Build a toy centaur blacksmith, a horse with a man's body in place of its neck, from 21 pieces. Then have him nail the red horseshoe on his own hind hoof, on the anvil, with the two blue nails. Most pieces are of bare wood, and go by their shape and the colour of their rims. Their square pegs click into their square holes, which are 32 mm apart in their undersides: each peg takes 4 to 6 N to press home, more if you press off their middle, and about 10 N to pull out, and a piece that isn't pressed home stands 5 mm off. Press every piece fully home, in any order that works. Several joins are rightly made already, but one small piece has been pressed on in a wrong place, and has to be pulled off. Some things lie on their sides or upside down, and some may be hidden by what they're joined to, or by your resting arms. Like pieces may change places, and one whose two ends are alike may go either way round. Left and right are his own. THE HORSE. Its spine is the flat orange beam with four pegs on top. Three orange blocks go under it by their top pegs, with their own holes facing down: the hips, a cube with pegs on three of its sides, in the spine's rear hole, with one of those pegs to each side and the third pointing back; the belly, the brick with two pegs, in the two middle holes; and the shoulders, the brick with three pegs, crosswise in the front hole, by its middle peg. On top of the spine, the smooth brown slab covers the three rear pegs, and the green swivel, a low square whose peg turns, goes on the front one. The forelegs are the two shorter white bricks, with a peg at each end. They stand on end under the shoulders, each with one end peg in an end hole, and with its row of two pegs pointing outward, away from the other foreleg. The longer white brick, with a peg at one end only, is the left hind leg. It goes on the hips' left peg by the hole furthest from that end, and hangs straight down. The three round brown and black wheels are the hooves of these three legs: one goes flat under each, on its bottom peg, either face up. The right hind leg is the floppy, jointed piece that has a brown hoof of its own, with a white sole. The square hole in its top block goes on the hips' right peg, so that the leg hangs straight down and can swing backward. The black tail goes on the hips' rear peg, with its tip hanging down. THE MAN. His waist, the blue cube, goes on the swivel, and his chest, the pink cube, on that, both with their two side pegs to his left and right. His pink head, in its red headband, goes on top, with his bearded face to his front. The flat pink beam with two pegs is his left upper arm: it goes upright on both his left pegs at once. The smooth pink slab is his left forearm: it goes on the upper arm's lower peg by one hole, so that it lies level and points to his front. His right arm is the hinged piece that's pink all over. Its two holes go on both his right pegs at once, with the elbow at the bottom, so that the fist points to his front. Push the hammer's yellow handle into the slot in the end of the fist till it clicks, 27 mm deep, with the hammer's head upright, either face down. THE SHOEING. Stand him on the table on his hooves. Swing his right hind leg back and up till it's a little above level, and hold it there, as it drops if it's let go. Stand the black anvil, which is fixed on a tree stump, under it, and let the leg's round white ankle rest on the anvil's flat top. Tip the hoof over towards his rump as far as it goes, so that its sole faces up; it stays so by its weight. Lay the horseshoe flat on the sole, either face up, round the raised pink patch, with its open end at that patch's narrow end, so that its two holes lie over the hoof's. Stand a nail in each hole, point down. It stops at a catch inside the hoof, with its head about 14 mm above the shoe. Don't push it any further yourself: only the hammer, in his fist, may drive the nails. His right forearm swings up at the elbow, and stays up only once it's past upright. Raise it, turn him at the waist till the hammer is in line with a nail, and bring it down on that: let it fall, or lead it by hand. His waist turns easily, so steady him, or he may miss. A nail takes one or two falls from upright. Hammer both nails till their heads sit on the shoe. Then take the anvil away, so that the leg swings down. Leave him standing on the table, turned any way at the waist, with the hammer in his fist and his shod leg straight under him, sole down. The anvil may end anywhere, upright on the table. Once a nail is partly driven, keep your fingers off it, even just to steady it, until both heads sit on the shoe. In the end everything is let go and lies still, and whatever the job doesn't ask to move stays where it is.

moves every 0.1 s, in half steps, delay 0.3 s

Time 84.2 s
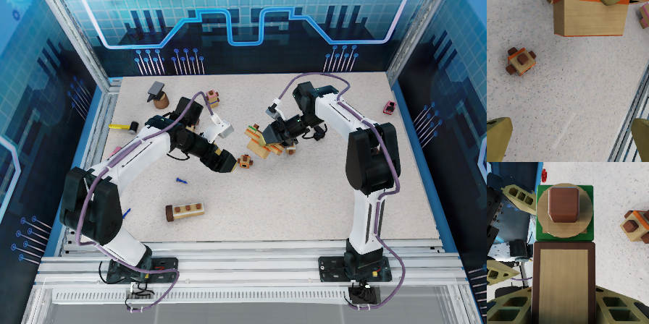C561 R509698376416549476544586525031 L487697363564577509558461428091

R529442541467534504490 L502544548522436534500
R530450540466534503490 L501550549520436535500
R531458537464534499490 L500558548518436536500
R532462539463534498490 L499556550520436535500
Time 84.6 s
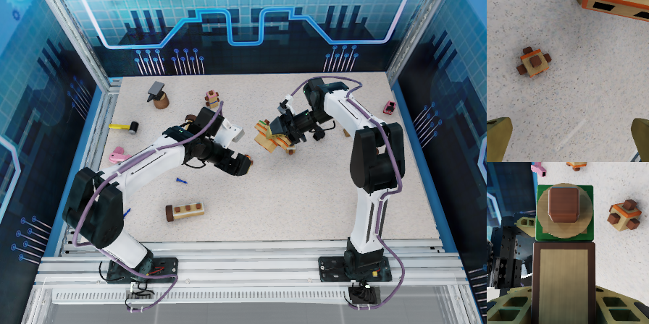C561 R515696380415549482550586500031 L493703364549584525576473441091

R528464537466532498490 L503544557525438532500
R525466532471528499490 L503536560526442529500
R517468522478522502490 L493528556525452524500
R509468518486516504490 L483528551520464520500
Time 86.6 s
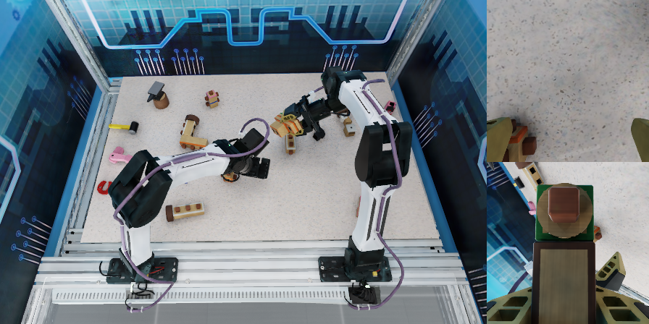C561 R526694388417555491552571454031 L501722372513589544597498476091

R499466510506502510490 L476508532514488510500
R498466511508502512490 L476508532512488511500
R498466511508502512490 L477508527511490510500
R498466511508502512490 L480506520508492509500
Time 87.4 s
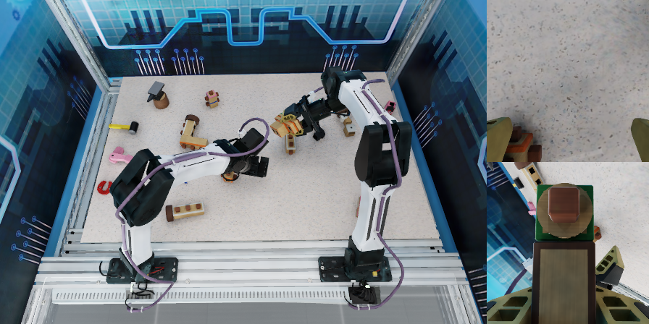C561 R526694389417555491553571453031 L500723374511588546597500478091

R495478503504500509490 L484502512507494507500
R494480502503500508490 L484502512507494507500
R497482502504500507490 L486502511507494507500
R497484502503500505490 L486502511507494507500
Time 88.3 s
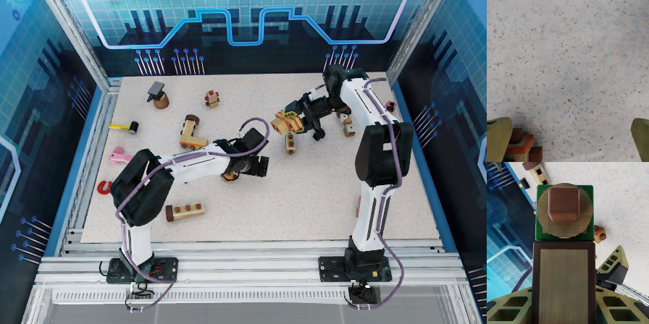C561 R526692390416553492550573454031 L499722375510587548598500478091

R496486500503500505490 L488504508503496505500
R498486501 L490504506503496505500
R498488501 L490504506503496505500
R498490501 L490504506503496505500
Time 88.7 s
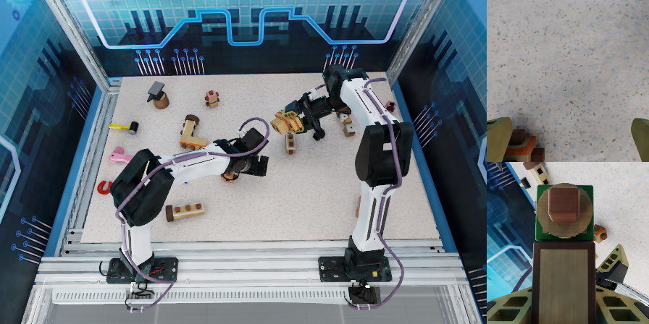C561 R526692390415553492550573454031 L499722375510587548598501479091

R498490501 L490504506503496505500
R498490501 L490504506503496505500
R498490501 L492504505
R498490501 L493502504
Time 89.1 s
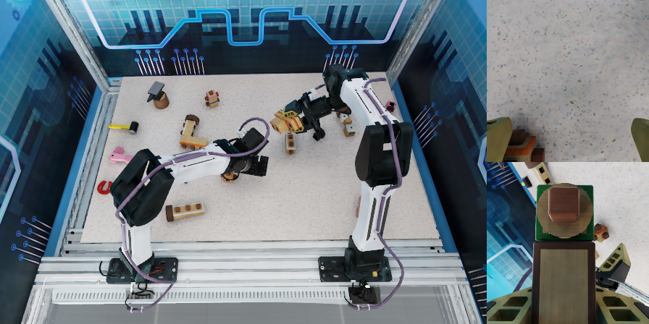C561 R525691390415552492549574454031 L499722375509587549598501479091

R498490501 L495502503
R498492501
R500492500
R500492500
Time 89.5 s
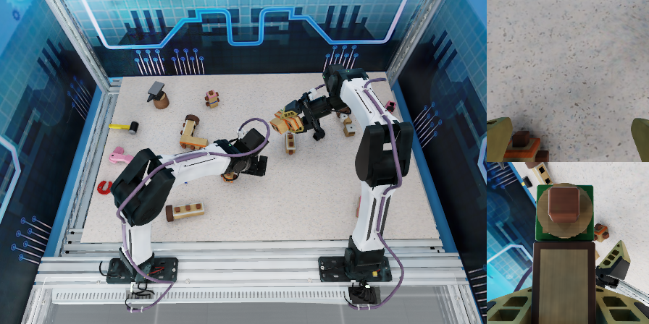C561 R525691390415552492549574454031 L498723376507586550598503480091

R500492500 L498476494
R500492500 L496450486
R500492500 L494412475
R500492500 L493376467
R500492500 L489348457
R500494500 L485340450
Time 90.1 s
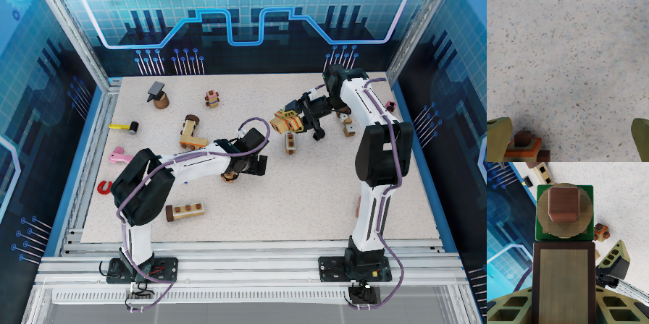C561 R525691390415552492549574454031 L498722376506587550598504481091

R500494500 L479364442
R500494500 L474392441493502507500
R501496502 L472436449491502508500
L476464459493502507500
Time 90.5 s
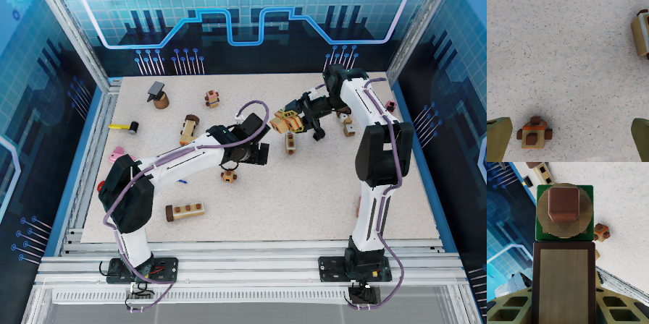C561 R525691390415551492549574454031 L499701375509585553598501482091

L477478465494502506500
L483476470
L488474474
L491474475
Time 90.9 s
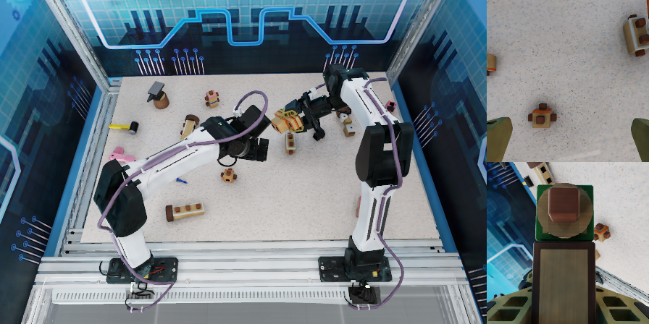C561 R525691390415551492549574454031 L497693372507586551598502482091

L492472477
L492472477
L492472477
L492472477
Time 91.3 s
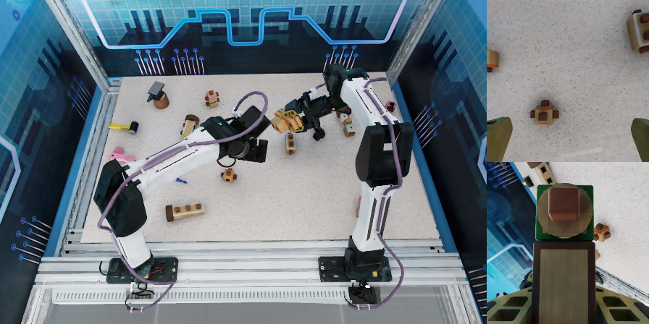C561 R525691390415551493549574454031 L497693371506586550598503483091

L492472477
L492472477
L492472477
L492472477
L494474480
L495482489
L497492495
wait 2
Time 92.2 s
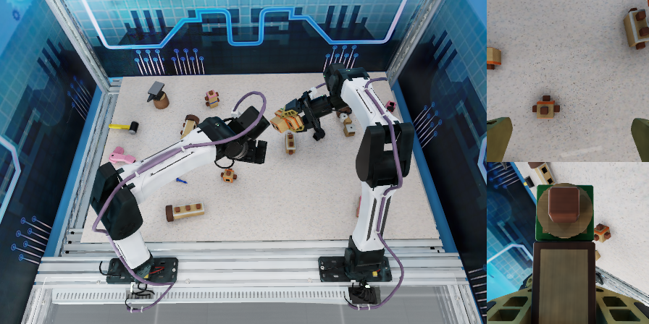C561 R525690390415551493549575454031 L496690368507586550598503481091

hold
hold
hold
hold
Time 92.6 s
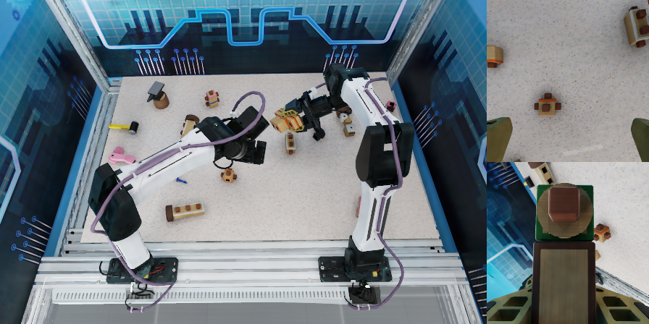C561 R525690390415551493549575454031 L495690368506587550598503481091

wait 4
L492518495
L484536489
L471560481
L466576477
L480558487
L483556492506500494500
L483558492507500493500
L475566487506500494500
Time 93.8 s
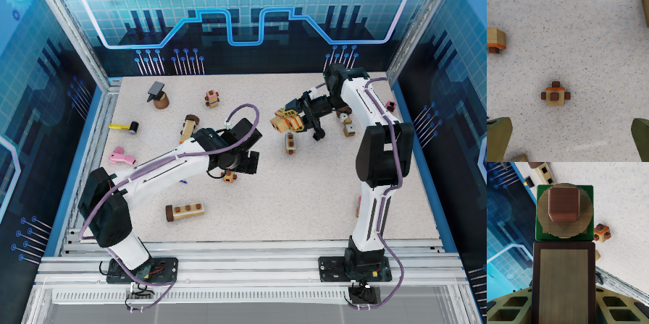C561 R525690390415551493549575454031 L489698363504588548598506481091

L479568492504500495500
L487562501506500494500
L491556504506500494500
L492548505506500494500
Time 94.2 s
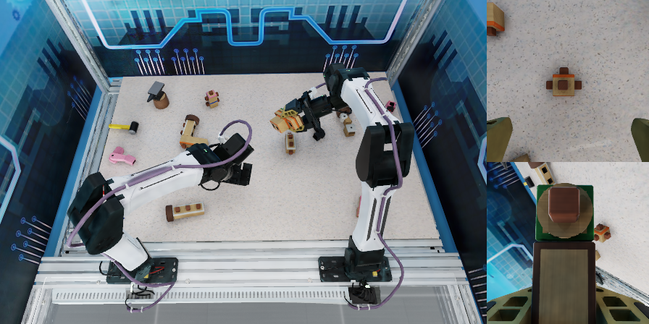C561 R525690390415551493549575454031 L485707359504588548598506481091

L495532508506500494500
L499526513506500494500
L499526517504500495500
L497530518
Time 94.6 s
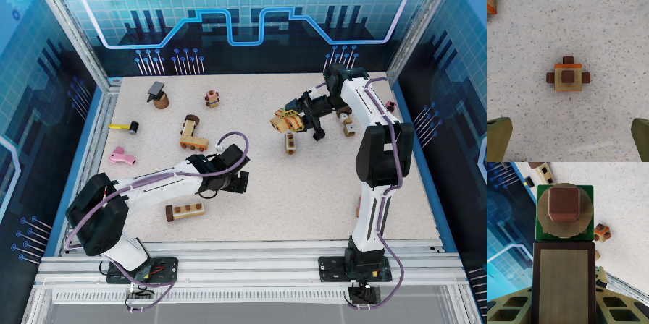C561 R525690390415551493549575455031 L483715358504588548598505481091

L494536516
L494542513
L492550510
L492554510496502505500
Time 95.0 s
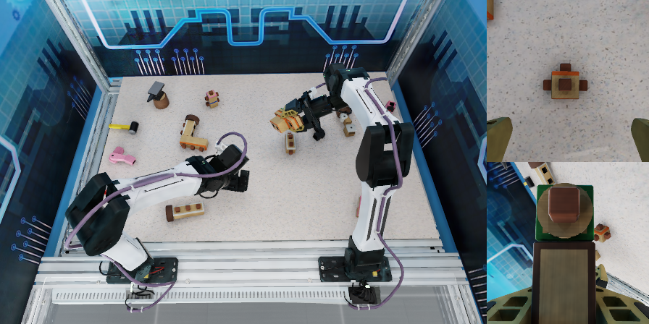C561 R525690390415551493549575455031 L484716360507586551598502482091

L493550507496502505500
L493544504496504505500
L491538501496504505500
L488536500496502505500
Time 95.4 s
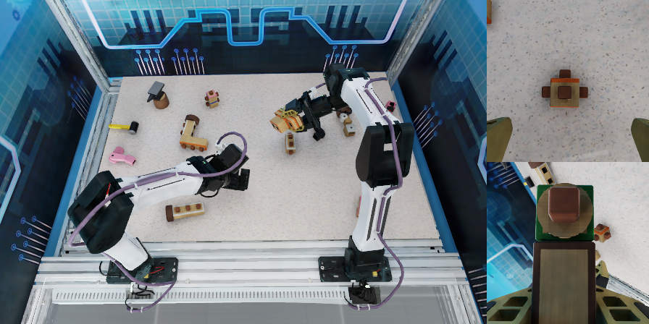C561 R525690390415551493549575455031 L484717362507585551598502483091

L488538500496502505500
L487538499496502505500
L487538499496502505500
L487538499496502505500
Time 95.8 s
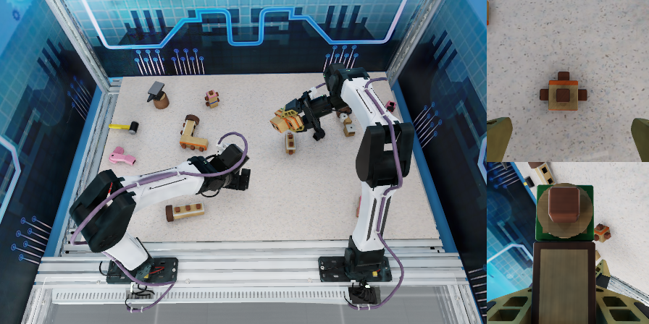C561 R525690390415551493549575455031 L485718362508585552598502482091

L488536500496502505500
L488536500496502505500
L488536500496502505500
L488536500496502505500
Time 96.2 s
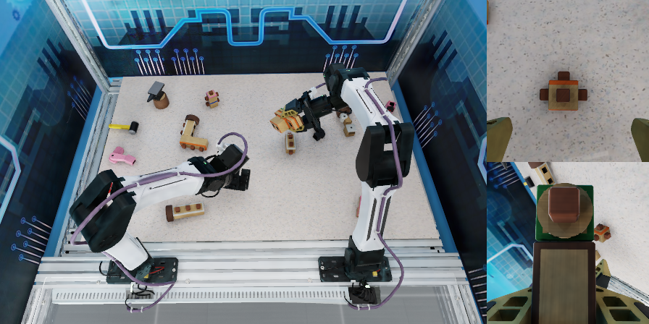C561 R525690390415551493549575455031 L485718362508585552598502482091

L487536499496502505500
L487536499496502505500
L487536499494502506500
L487536499496502505500
L488534500496502505500
L487534499496502505500
L488534500496502505500
L488534500496502505500
L488534500496502505500
L488534500496502505500
L488534500496502505500
L490532499495502503500
L496520498
L502508499
L503504498
L503504498
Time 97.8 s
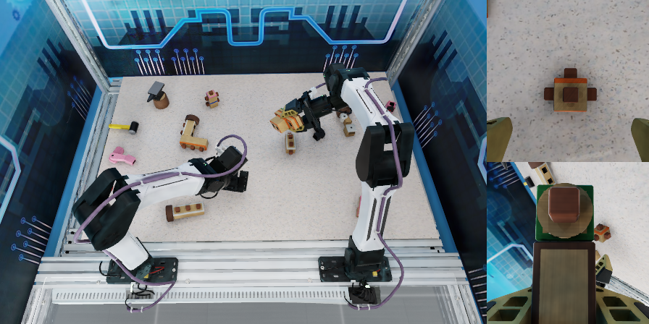C561 R525690390415551493549575455031 L483722362506586551598504482091

L502504496
L502504496
L502516503
L504526509
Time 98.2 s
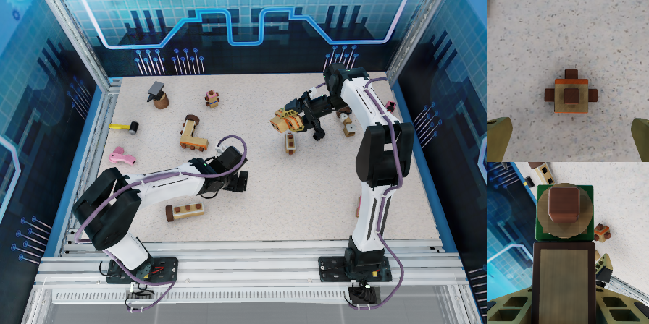C561 R525690390415551493549575455031 L483722363506586551598504482091

L504536517
L506540517
L508528512
L511522510
L510520508
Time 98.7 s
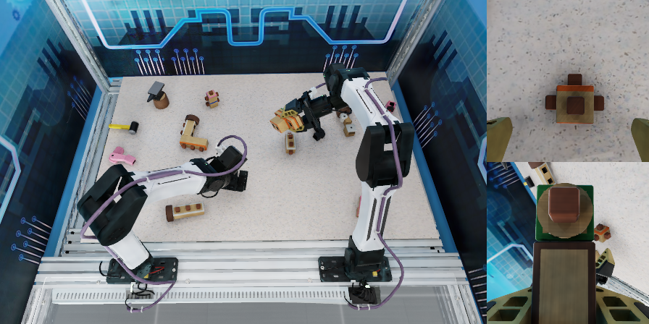C561 R525690390415551493549575455031 L482725365505586551598505483091

L510524508
L508520505
L508518502
L507518503
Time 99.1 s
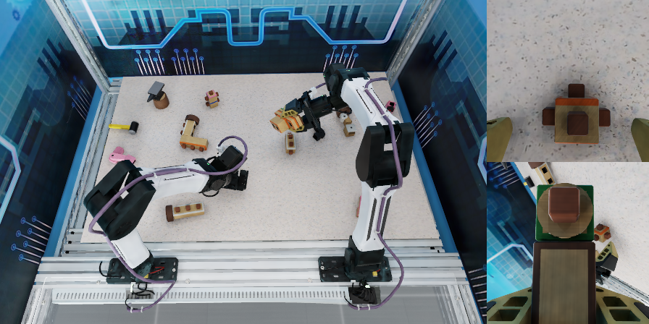C561 R525690390415551493549575455031 L483729367505586551598505483091

L508522505
L505524504
L507520503
L507512500
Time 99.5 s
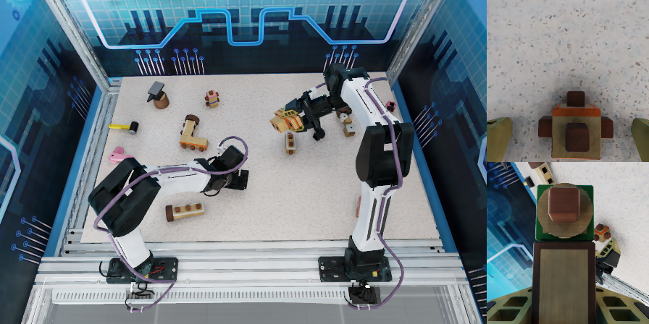C561 R525690390415551493549575455031 L483731368505586551598504483091

L508508497
L507506496
L507506496
L506508494
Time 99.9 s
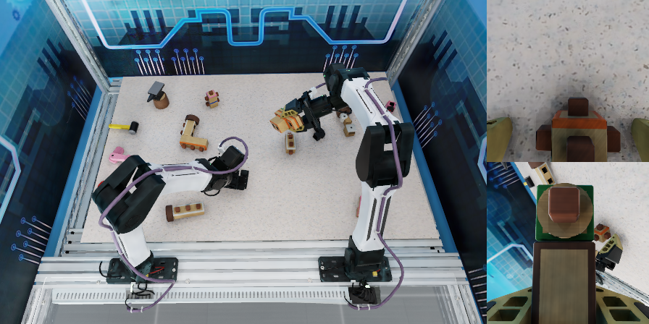C561 R525690390415551493549575455031 L483733369505586551598505483091

L506508494
L504508495
L504508495
L504508495
L504508495
L504508495
L506508494
L506508494
L504506495
L504504495
L502504496
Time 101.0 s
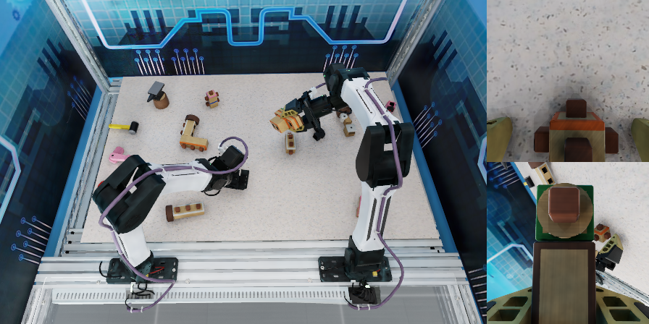C561 R525690390415551493549575455031 L483733369506586551598504482091

L502504496
L502504496
L502504496
L502504496
L502504496
L501504497
L499504498
hold
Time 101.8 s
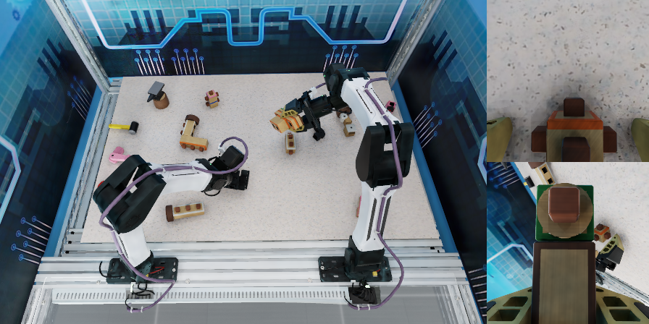C561 R525690390415551493549575455031 L484733369507586550598503482091

hold
hold
L499502498501500502460
L499502498499500503460
L499502498499500503469
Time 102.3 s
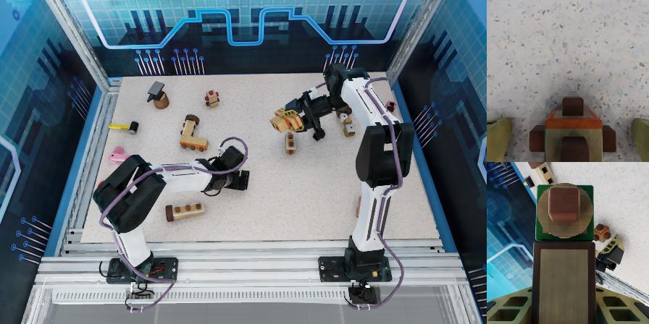C561 R525690390415551493549575455031 L484733369507586550598503481091

L499502498499500503487
L501502497499500503487
L501502497499500503487
L499502498
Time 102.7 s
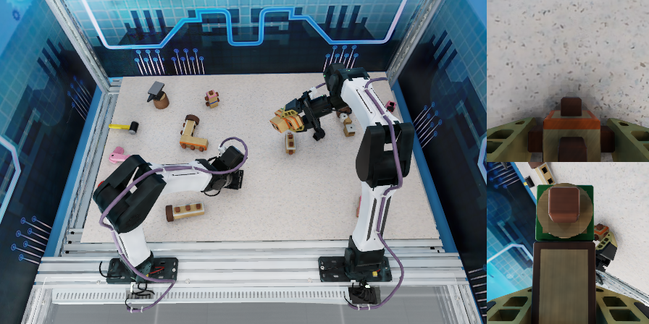C561 R525690390415551493549575455031 L484734369507586550598503481053

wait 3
L501474497
L499448498
L501420494504502507490
L505392490508504509490
L507392493512504507490
L507404481519506519490
L501426468522510531490
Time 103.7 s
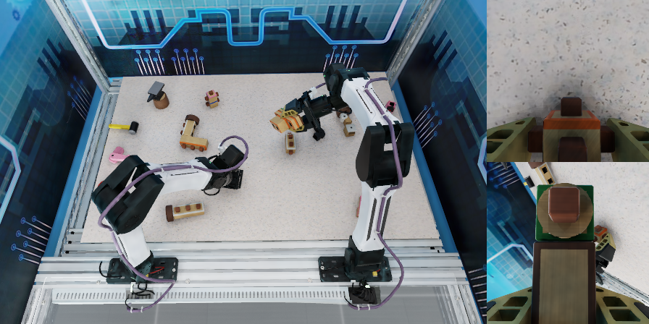C561 R525690390415551493549575455031 L483731368505587549598505481053

L501432461528512539490
L499424465533512541490
R480508487500494500490 L497414473536510538490
R461514473500488500490 L495410477541510538490
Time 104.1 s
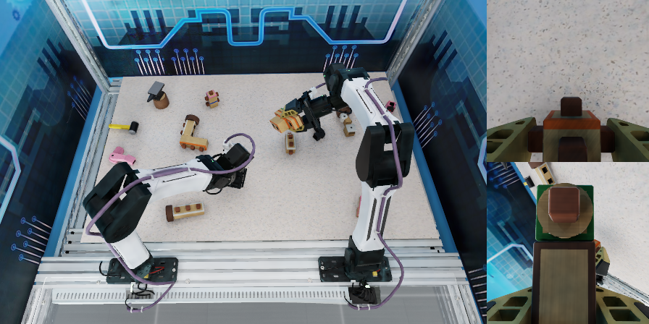C561 R525690390415551493549575455031 L486722365502584554596513476053

R443522456500482500490 L494412480540508536490
R425530441498476501490 L493414481539508535490
R432526446500478500490 L491420487533506529490
R434526449501478502490 L491422487532506527490
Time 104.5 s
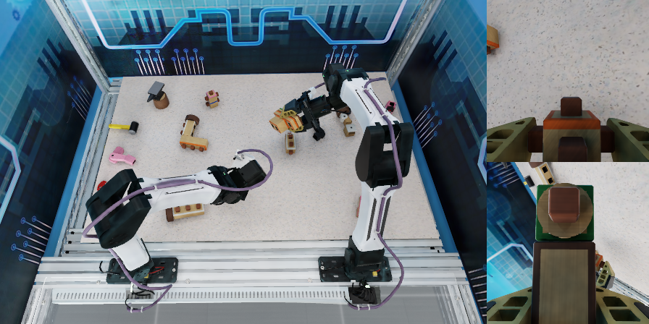C561 R524691389415551492549575456031 L489717358493577564589533470053

R436526448503478501490 L492424484531506530490
R436526448503478501490 L494426483530506528490
R430526443501476502490 L495426482531508530490
R434526445501476502490 L494432483531506530490
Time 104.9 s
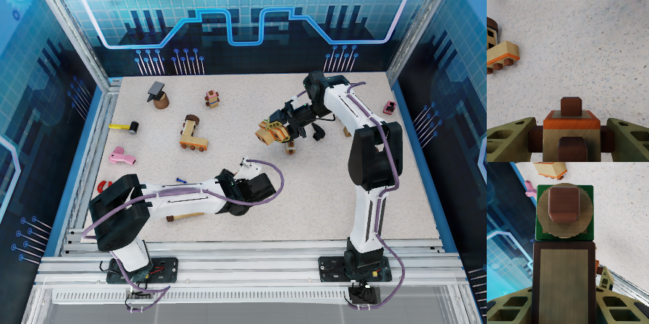C561 R513695381416551481554574461031 L490712355488567573582548469053

R439528449501478502490 L492436484531506530490
R459526462500486500490 L492446491525504524490
R465530468497488499490 L489450490524502523490
R470530472497490499490 L494450490524502523490
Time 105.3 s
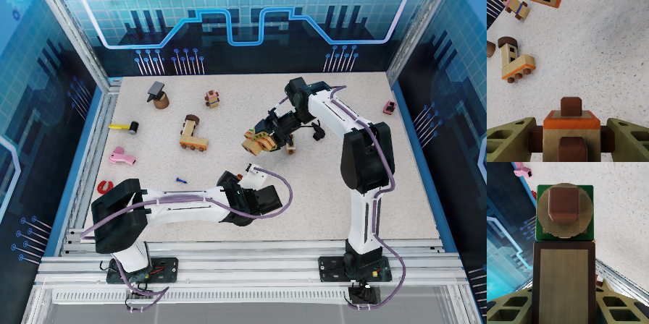C561 R503697374419551472558575469031 L491707351486558580575559470053

R467528471497488499490 L497448488524504523490
R468530468494488499490 L497450488522504519490
R476530473493492497490 L493452493521502515490
R484530482493494497490 L497454499520500513490
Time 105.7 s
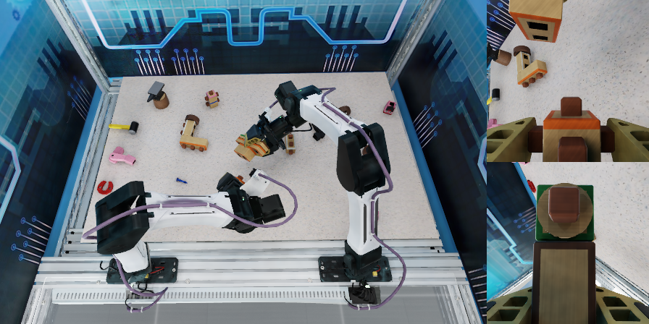C561 R498698370420551469559576474031 L491704349484552584568568472053

R490530488493496497490 L503454505519500511490
R492530488493498497490 L508454509516500511490
R492530488493498497490 L508452509516502511490
R492530488491498497490 L508452509518502513490
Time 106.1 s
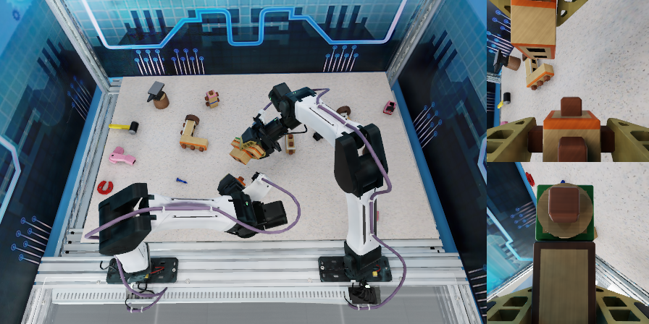C561 R495698368421551466560576476031 L492702348483547586564572473053

R493528485491498497490 L503458508516502514490
R494526487491498497490 L499462506513502513490
R494526487491498497490 L495464503512502511490
R494528487491498497490 L495462503513500509490
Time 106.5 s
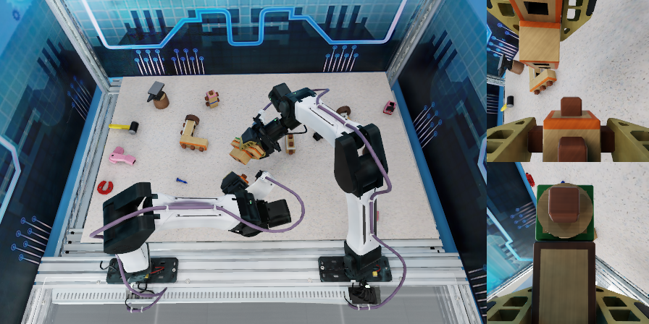C561 R495699368421551467560577476031 L494701349483545588563573475053

R492526488491498497490 L495464503513500509490
R492526488491498497490 L495464503513500509490
R492526488491498497490 L497464502513500509490
R492526488492498498490 L496464500513500509490
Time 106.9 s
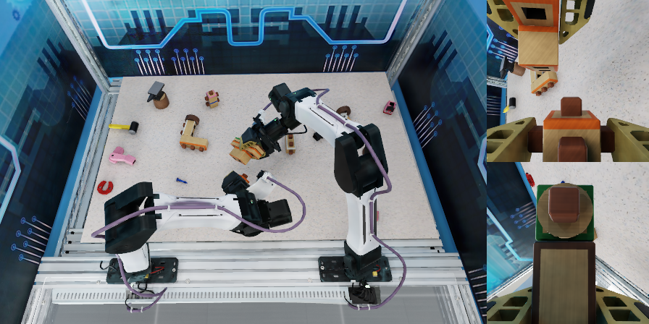C561 R495699368421551467560577476031 L494701349483544588562575475053

R492526488493498497490 L496464500512500507490
R492526488491498497490 L495464503513500509490
R494524490491498497490 L495464503513500509490
R494524490492498495490 L495464503512500507490
R494524490493498497490 L496464500512500507490
R494524490493498497490 L496464500512500507490
R495524492493498497490 L496464500512500507490
R495524492492498495490 L495464503512500507490
R494524490492498495490 L495464503512500507490
R495524492493498497490 L496468500510500508490
R495524492493498497490 L494472502510500508490
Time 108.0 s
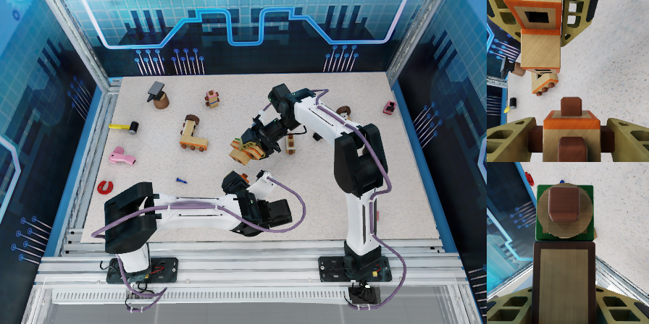C561 R495699368421551466560577476031 L494700349482544588562575475053

R495524492493498497490 L496474500509500506490
R495524492493498497490 L494476499509500506490
R495524492493498497490 L494476499507500507490
R495524492493498497490 L494476499507500507490
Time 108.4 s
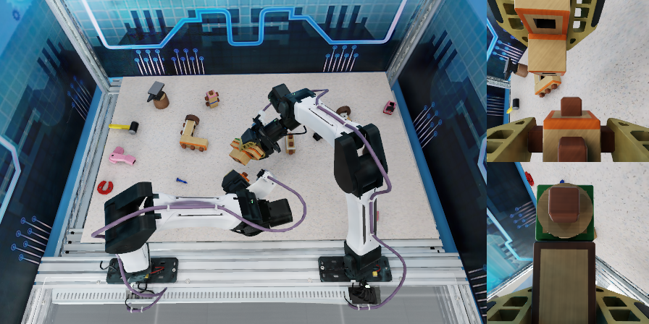C561 R495699368421551466560577476031 L494699349482542589561575476053

R495524492493498497490 L494476499509500506490
R496520493493498497490 L496476500508500505490
R498512497 L496476500508500505490
R500506500 L497478499508500505490
L497478499508500505490
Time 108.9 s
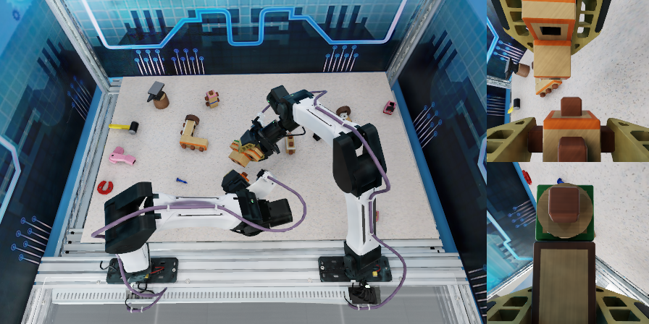C561 R494701367422551465561576476031 L494699349482542589561576476053

L496476500508500505490
L497476499508500505490
L496478500508500505490
L496478500508500505490
L497478499508500505490
L497478499508500505490
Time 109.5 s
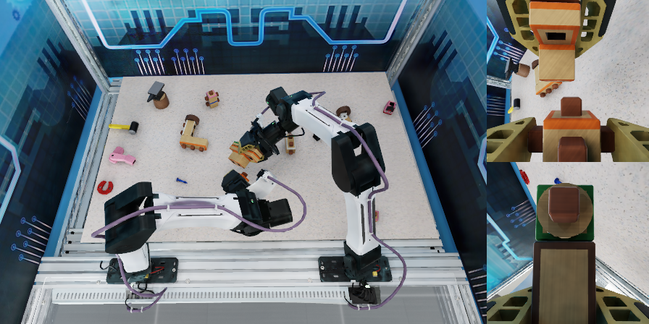C561 R494702367422551464561575475031 L494699349482542589561576476053

R500496500 L497478499508500505490
L494466499512502507490
L492456498514502510490
L493460497513502509490
L496466498510502508490
